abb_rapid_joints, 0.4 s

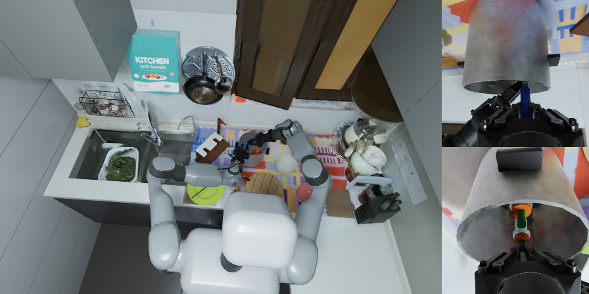R joints 29 68 -100 34 -99 -2 62, 695 -78 147, 13 69 -71, -98 17 -1, 11. L joints -20 -70 82 -92 86 11 55, 655 -63 196, 90 -26 -36, 28 96 0, 17. Camera -89 42 1349, 52 3 -85, 9 -100 2
T_ROB_R: MoveAbsJ [28.8,67.9,-100.5,34.1,-98.6,-2.4,62.1], vmax, fine, tool0;
T_ROB_R: g_MoveTo 11.0;
T_ROB_L: MoveAbsJ [-19.8,-70.0,81.9,-92.4,85.7,11.2,54.8], vmax, fine, tool0;
T_ROB_L: g_MoveTo 16.8;

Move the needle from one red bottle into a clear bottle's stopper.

T_ROB_R: MoveAbsJ [31.6,66.9,-100.5,36.6,-98.7,-0.7,62.4], vmax, fine, tool0;
T_ROB_R: g_MoveTo 0.0;
T_ROB_L: MoveAbsJ [-19.8,-70.0,81.9,-92.4,85.8,11.3,54.8], vmax, fine, tool0;
T_ROB_L: g_MoveTo 2.8;
